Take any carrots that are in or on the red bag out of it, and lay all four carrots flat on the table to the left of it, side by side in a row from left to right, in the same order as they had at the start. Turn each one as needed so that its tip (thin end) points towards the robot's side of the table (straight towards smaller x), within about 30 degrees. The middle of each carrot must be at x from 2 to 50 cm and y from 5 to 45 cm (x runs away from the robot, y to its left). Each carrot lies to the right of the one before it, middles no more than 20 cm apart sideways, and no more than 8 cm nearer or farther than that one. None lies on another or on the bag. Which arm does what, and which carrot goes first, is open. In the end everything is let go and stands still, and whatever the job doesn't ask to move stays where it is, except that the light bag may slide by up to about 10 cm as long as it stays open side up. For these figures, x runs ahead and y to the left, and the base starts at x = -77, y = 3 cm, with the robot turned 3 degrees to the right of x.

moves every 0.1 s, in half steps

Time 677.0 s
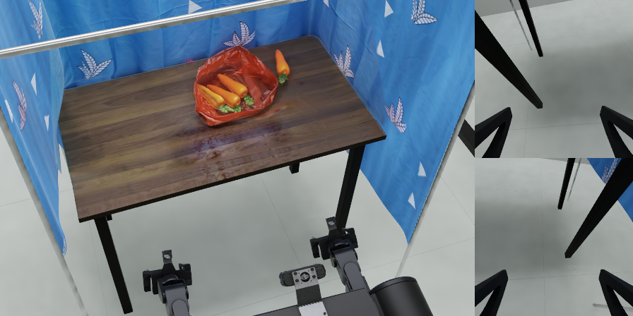C549 R575912520488554583596487523099e610887408 L442910488471553580596513526099e467887372

R508472502494500500472 L527500507500508500500
R518448501485500500471 L555502512498514499500
R524416512489500501483 L567502514498518499500
R537400524494502498500 L569498514501518498500
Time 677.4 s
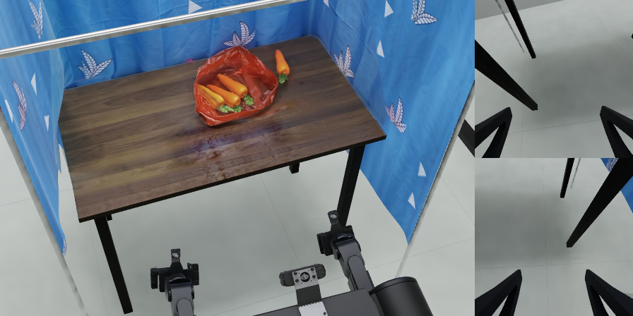C549 R577905519488565575597489524069e611886411 L450910490477553581597514518099e467887373

R536402522494504498500 L563498511501516498500
R529410516491504502500 L566498509501516498500
R527412515489502501500 L570498508501516498500
R532410519490502499500 L573500507501516498500
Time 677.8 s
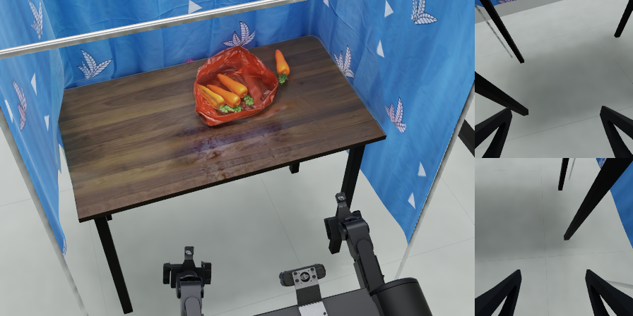C549 R582891520490574567597492523070e614884419 L461909492486553584599514508099e469888374

R534410519489504501500 L574502503501518498500
R533412517489506501500 L575502497499518498500
R531414516489506501500 L575502497498518499500
R533414515489506501500 L578500496498518499500
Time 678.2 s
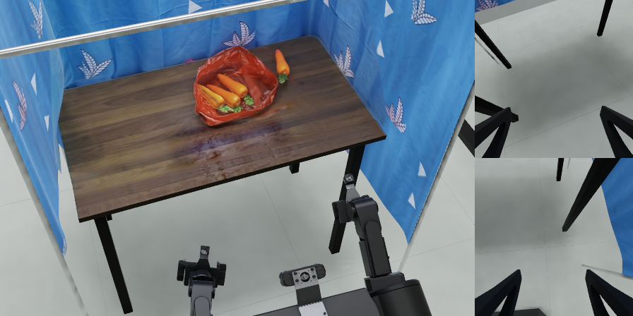C549 R586876521491581557598496521070e619876431 L474910493495553585599514497099e471888374

R537416516487506501500e655374587 L578502494499518498500
R537418516486506498500e710308599 L577502489501518498500
R567422512485504477500 L578502488499520498500
R550416513485504486500 L578502486499520498500
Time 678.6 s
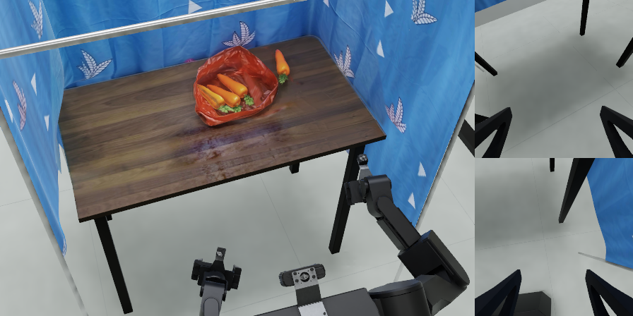C549 R594861524492588547599501515070e646846447 L487910492506553584598514484099e473889374

R517428507482502499500e558338555 L578498488501518498500
R532432513481506493500 L579500484501518498500
R550424523481512493500 L576500479499518498500
R544430528481512495500 L572500478498518499500
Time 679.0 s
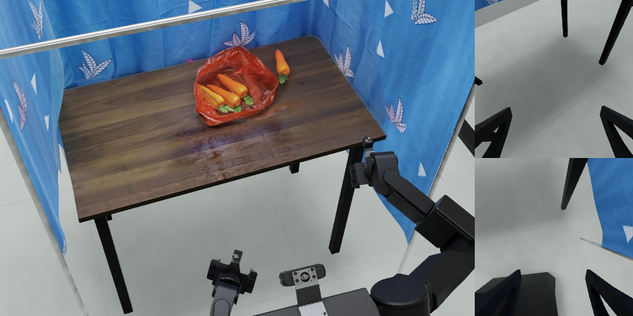C549 R596848525493594533599503512070e652817457 L500910490516553583595514473099e475889374

R544436536481514495500 L572498478500518500500
R547440541478516496500 L573498476499518498500
R546446545481518495500 L569500475499516498500
R542450551483518495500 L562498475499516498500
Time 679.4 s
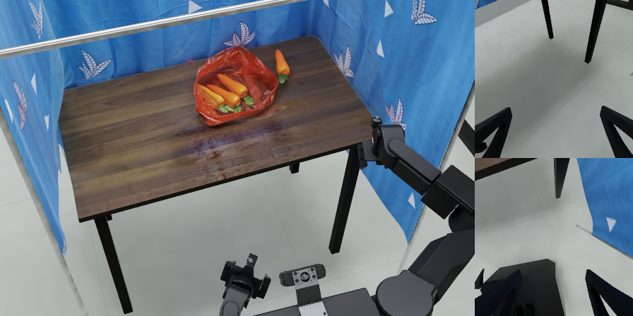C549 R602837531496598518600503503070e650794462 L512910486525553581592514462099e477889373

R531462547480516497500 L556498476499514498500
R519466546485512496500 L547498477501512498500
R512468540488510497500 L542498480501510498500
R510482525494508498500 L529500485498506499500
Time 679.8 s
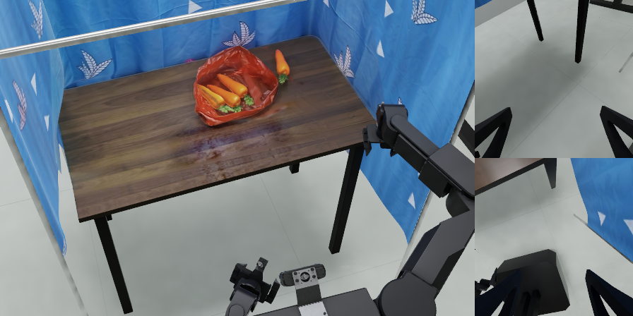C549 R606831538499600507600502496070e642780466 L519910483531553579589514456099e477890372

R513486522497506497500 L526498486499506498500
R506490518494504500500e470466511 L528498487499508498500
R502482523494506500500e463464513 L529498483499508498500
R502478523 L527498484
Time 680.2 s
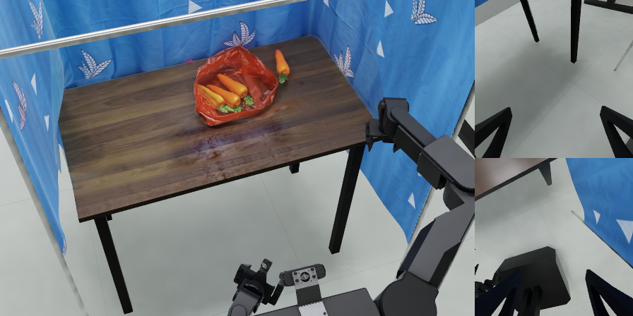C549 R608830541500600503600500493070e637775467 L522910482533553578587514453099e478890372

R501486519498504499500 L524498486499504498500
R502490515496504499500 L526500486499506498500e496498499
R502486517496502499500 L524498488500506500500e494498500
R498482516498502499500 L520498487500506500500
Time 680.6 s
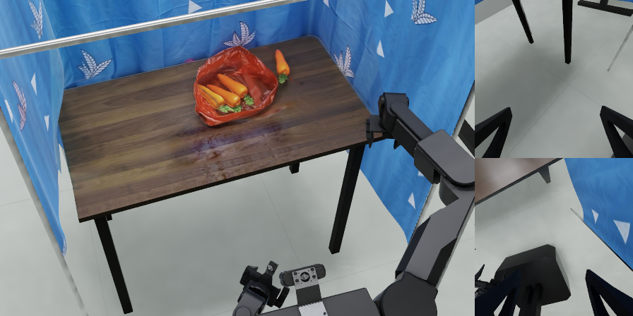C549 R608829543501600500600499491070e634772469 L527910480537553576586513450099e478890372

R499486512 L504500493
R498492508 L500500494
R495494505 L500500494
R493494504 L500502494
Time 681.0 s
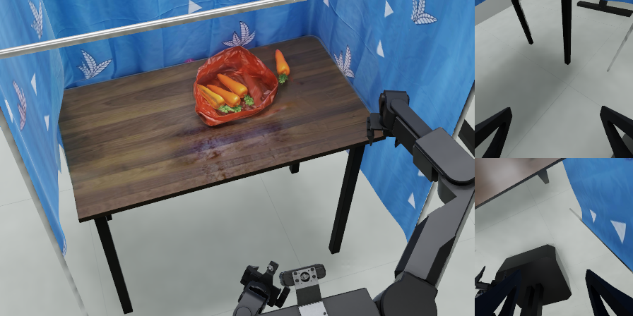C549 R609828543501600500599499490070e632771469 L527910480537553576585513450099e478890372

R493494502 L500502494
R493494504 L500502494
R495494503 L501502496
R495496503 L503500497
R499496502 L503502497
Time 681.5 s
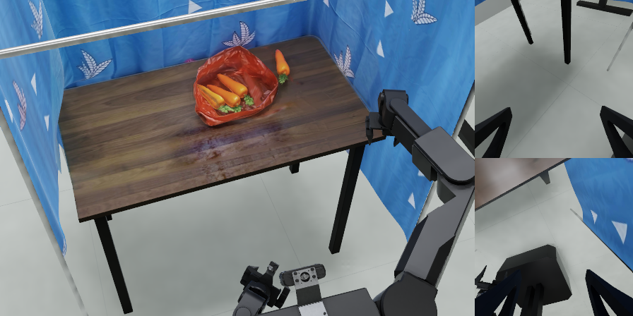C549 R608828544501600500600499490070e631771470 L527910479537553576585513449099e478890372

R500498500
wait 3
B505499502
B510499503
B515498504
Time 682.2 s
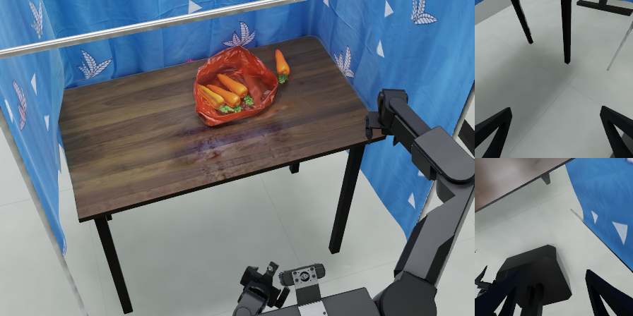C549 R607828545501600500600499490070e631771471 L527910480537553576585513450099e478890372

B518498504
B520497504
B520496504
B520496504
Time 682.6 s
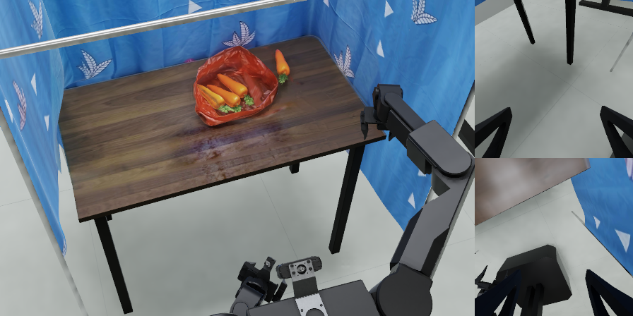C549 R605828550501600500600499491070e629771476 L525910484536553577586513450099e477890376

B521496505
B521496505
B521496505
B521496504
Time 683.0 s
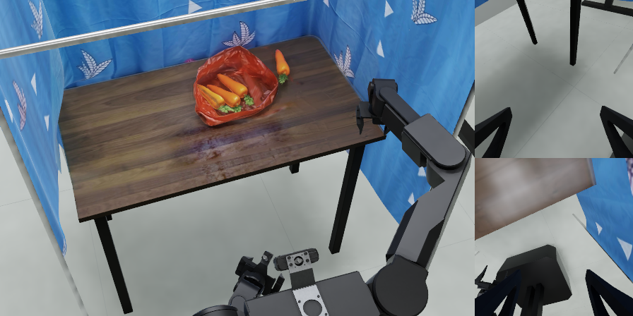C549 R602828556501600500600499492070e627771482 L523910489535553577586513451099e476890380

B520496504
B520496504
B520496504
B520496504
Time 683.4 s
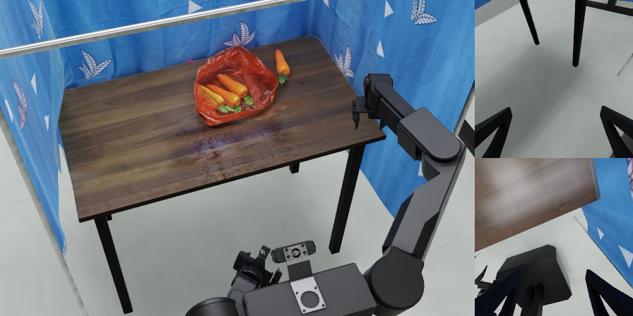C549 R600828561501600500600499493070e626771488 L521910494535553577587513452099e475890385

B520496505
B520496505
B520496505
B521496504
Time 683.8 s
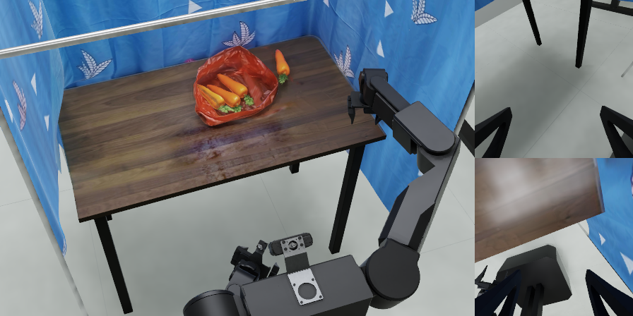C549 R597828566501600500600499494070e624771493 L519910498534553578587513453099e474890389

B521496504
B521496504
B521496504
B520496504
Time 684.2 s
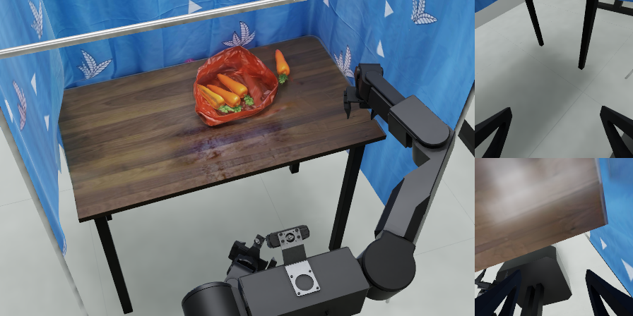C549 R595828572501600500600499495070e622771499 L518910503533553578587513453099e473890394

B520496504
B520496505
B520496505
B520496504
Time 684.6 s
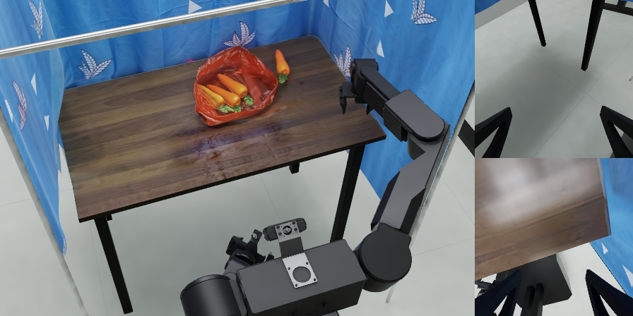C549 R592828577501600500600499496070e620771505 L516910508533553578588513454099e472890398

B520496504
B520496504
B520496504
B521496504
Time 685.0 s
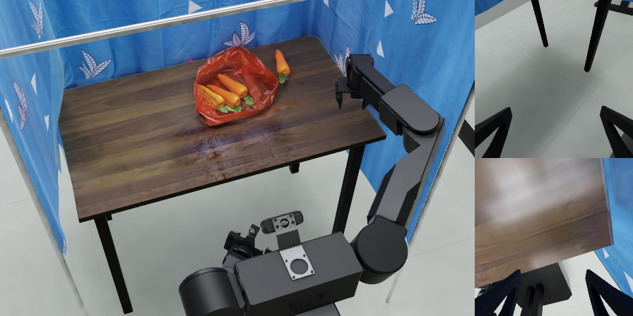C549 R590828583501600500600499497070e618771510 L514910513532553578588513455099e471890402

B521496505
B521496505
B521496505
B520496504
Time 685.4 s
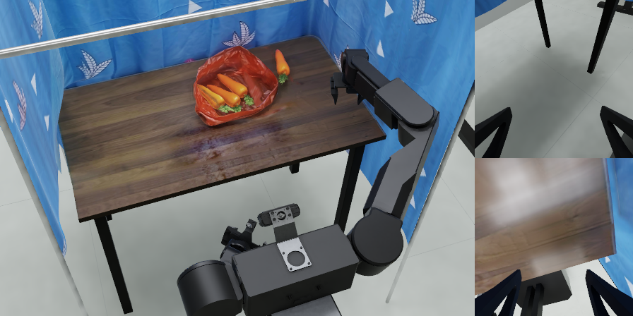C549 R587828588501600500600499498070e616771516 L511910518531553579589513456099e470890407

B520496504
B520496504
B520496504
B520496504
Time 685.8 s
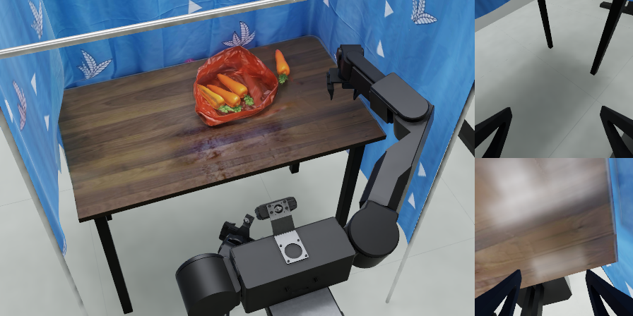C549 R584828594501600500600499498070e614771522 L509910522531553579589513456099e469890411

B520496505
B520496504
B520496505
B520496505
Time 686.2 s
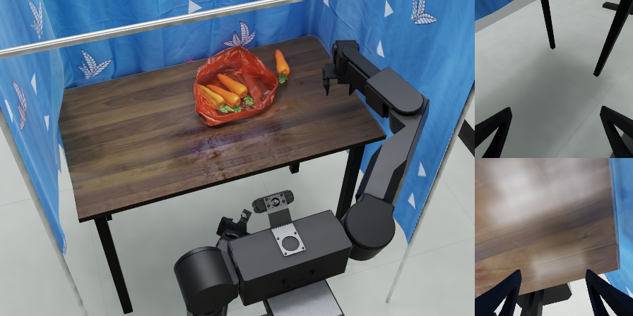C549 R582828599501600500600499499070e612771527 L507910527530553579589513457099e468890415

B521496504
B521496504
B521496504
B520496504
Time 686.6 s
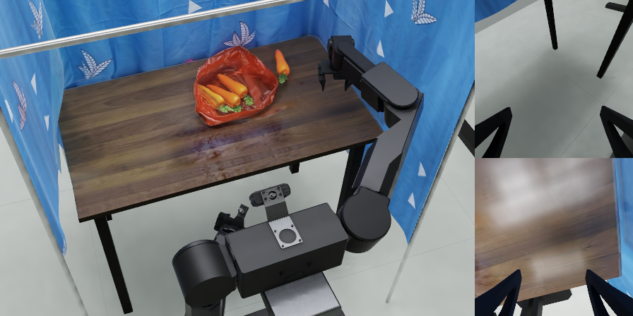C549 R579828604501600500600499500070e609771533 L505910532529553579590513458099e466890420

B520496505
B520496505
B520496505
B520496504
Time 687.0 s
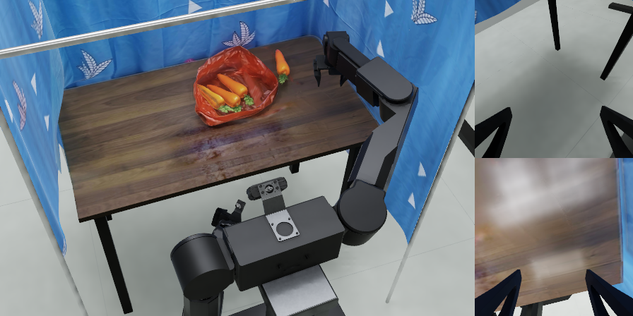C549 R576828610501600500600499501070e607771539 L503910536529553580590513459099e465890424

B520496504
B520496504
B520496504
B521496504
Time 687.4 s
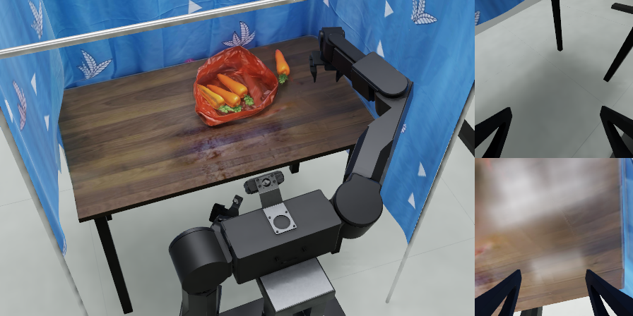C549 R573828615501600500600499502070e605771544 L501910541528553580591513460099e464890428

B521496504
B521496505
B520496505
B520496505
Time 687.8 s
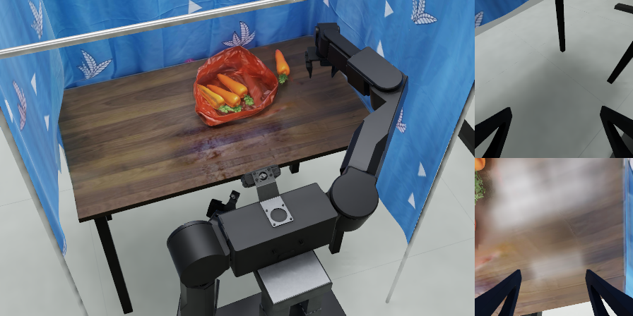C549 R570828620501600500600499503070e602771550 L498910546527553580591513461099e463890433

B520496504
B520496504
B520496504
B520496504
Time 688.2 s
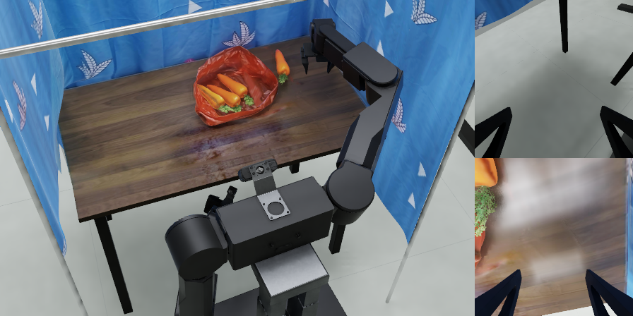C549 R567828625501600500600499504070e600771555 L496910550526553580591513461099e461890437

B520496504
B520496504
B520496504
B521496505
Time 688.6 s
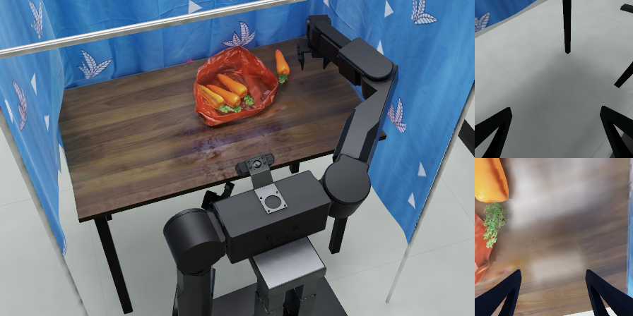C549 R564828631501600500600499505070e598771561 L494910555526553581592513462099e460890441

B521496505
B521496505
B520496505
B520496504
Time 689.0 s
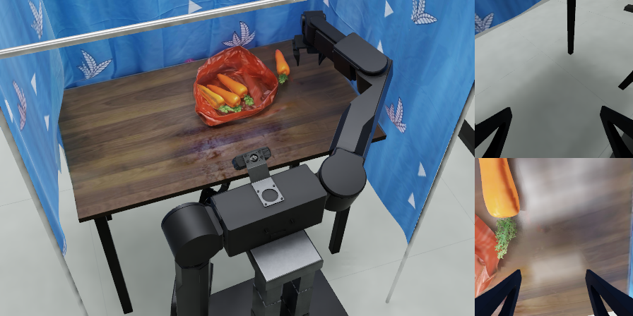C549 R561828636501600500600499506070e595771566 L491910559525553581592513463099e458890445

B520497504
B520497504
B520497504
B520497504
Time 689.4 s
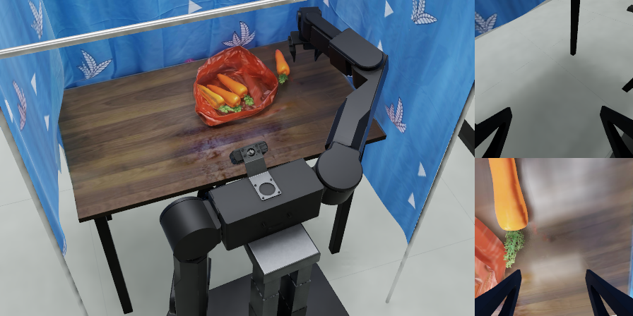C549 R558828641501600500600499506070e593771572 L489910564524553581592513464099e457890450

B520497505
B520497505
B521497504
B521497504
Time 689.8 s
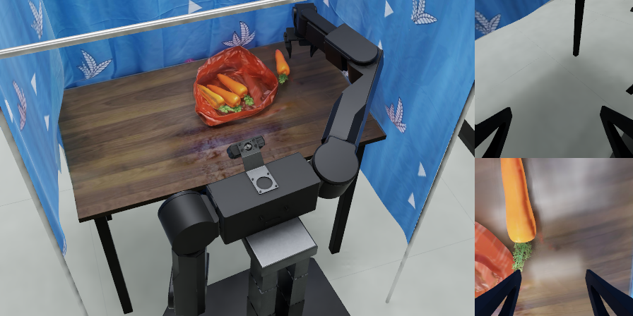C549 R555828646501600500600499507070e590771577 L486910568524553581593513465099e456890454

B521497504
B521497504
B520498504
B520498505
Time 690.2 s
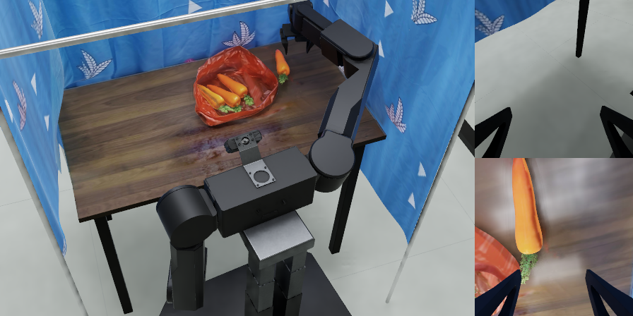C549 R552828651501600500600499508070e588771583 L484910573523553582593513465099e454890458

B520498505
B520498505
B521498504
B516499503
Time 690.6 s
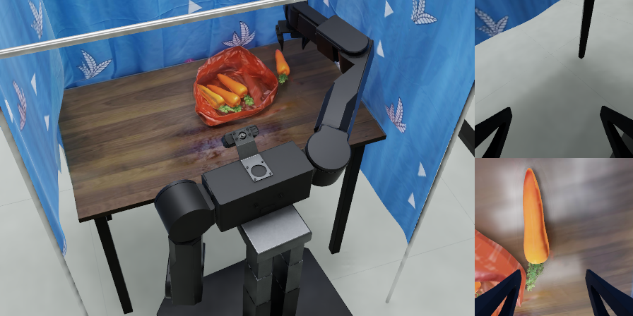C549 R548828656501600500600499509070e586771588 L482910577522553582593513466099e453890462

B511500502
B506501501
hold
hold
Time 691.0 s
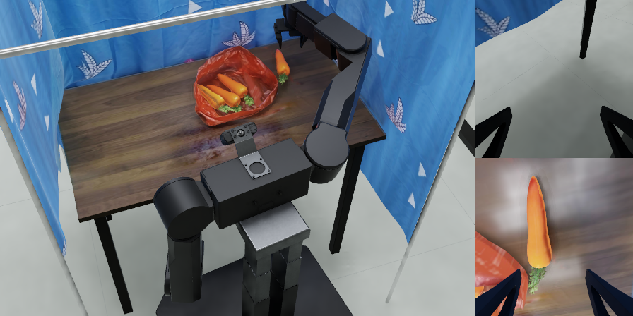C549 R547828658501600500600499509070e584771590 L481910579522553582593513466099e452890464

hold
R481516507499498502500
R465530512499496502500
R462556510
R468570502e464516516
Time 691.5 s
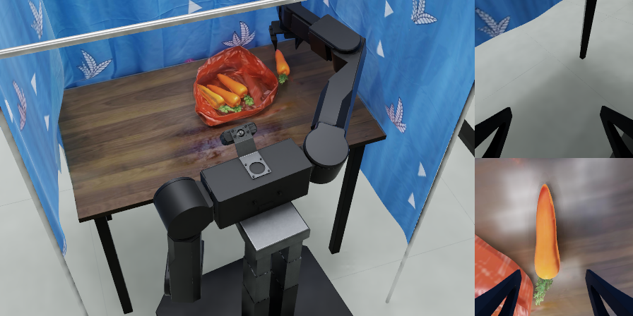C549 R542833660499600501599501511070e581773592 L481910579522553582593513466099e452890464

R483564498496498500500e472512511
R500546504499498493500
R494528504
R492530498
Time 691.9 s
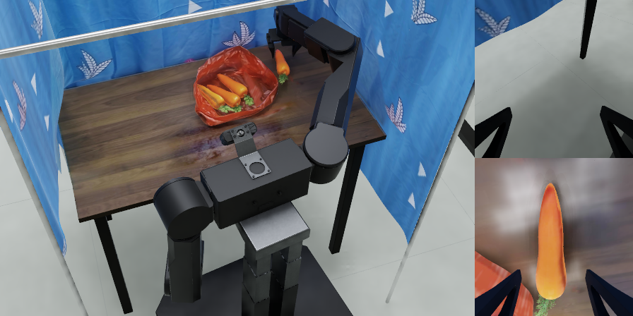C549 R541840661500600501599500512070e578775593 L480910579522553582593513467099e452890464

R492532498
R493532497
R493530497
R493526497
